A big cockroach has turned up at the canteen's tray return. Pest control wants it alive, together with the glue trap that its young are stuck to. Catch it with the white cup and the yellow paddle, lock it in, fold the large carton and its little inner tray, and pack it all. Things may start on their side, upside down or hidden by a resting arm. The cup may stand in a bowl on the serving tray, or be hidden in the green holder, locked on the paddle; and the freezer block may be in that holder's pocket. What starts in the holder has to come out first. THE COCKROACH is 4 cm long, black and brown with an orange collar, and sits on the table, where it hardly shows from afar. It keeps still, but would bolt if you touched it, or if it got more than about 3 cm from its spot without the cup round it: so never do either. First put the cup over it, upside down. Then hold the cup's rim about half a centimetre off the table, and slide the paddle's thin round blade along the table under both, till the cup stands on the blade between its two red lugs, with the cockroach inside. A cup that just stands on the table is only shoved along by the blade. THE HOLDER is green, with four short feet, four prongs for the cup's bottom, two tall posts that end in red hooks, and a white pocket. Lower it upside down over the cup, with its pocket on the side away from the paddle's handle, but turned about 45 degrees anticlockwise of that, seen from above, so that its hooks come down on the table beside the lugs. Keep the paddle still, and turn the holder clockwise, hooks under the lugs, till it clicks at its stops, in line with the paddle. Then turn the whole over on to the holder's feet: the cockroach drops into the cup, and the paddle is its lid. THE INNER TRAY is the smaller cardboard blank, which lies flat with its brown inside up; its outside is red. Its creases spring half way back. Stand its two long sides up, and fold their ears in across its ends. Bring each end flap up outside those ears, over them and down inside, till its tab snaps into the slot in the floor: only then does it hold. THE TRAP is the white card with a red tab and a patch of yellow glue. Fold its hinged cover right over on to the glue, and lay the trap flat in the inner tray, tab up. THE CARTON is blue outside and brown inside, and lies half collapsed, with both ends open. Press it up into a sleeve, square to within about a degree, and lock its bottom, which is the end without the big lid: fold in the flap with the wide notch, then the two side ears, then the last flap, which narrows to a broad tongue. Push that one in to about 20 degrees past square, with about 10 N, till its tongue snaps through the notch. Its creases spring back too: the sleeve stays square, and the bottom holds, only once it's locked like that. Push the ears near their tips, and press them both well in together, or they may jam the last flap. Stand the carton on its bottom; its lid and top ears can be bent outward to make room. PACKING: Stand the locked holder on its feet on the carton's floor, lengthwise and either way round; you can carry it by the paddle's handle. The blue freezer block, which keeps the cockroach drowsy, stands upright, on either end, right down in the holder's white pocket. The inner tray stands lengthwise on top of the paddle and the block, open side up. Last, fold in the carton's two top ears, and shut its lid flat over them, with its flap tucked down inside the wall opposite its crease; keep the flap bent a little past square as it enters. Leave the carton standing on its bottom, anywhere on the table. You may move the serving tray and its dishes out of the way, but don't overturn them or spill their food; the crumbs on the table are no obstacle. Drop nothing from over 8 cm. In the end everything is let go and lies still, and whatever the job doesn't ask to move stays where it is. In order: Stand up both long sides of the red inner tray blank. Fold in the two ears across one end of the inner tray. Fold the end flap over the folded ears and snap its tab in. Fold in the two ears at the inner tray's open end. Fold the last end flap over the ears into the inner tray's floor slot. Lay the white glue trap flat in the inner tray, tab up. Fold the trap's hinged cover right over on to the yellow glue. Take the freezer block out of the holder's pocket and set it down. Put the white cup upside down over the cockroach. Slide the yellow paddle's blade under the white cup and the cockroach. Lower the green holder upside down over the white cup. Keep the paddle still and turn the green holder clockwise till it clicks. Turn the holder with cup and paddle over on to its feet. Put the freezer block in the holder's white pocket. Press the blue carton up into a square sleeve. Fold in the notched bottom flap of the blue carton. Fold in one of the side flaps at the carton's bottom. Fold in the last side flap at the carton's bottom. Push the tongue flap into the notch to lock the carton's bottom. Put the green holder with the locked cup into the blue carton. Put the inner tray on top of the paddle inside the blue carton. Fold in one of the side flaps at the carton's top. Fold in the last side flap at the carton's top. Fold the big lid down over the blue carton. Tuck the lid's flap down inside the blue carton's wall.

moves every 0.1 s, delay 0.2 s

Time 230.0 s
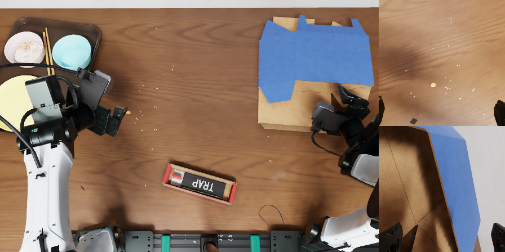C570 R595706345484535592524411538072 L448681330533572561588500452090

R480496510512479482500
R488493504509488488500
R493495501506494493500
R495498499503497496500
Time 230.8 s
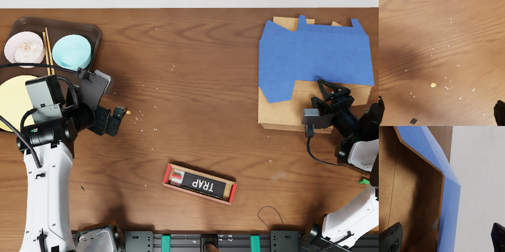C570 R586707351463527589492404526072 L448681330533572561588500452090

hold
hold
hold
hold
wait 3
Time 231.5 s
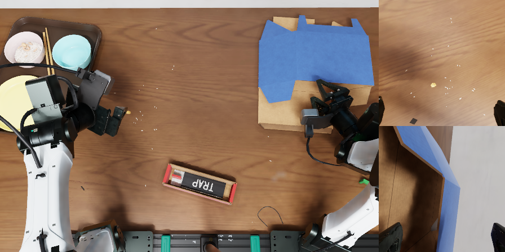C570 R586707351462527589491404525072 L448681330533572561588500452090

R502504503499502500472
R504508508500503500472
R504513514501502501487
R505516519501502502500
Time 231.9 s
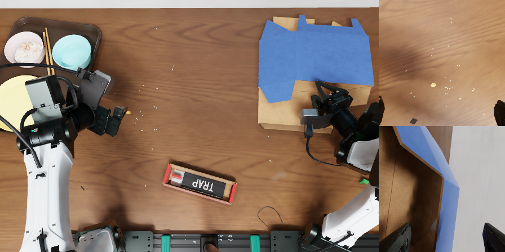C570 R586708351462526589490404524052 L448681330533572561588500452090

R505510525502502504500
R505504528504501505500
R505500530504501505500
R505500530504501506500
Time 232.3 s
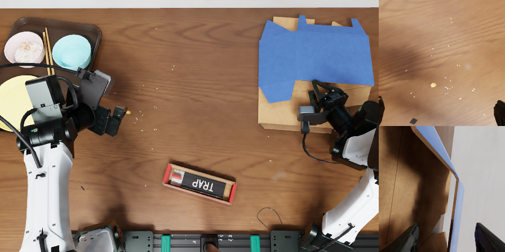C570 R586712357462523590490403521045 L448681330533572561588500452090

R504499523503501505500
R503500517502502504500
R503500510500502503500
R503500507500502503500
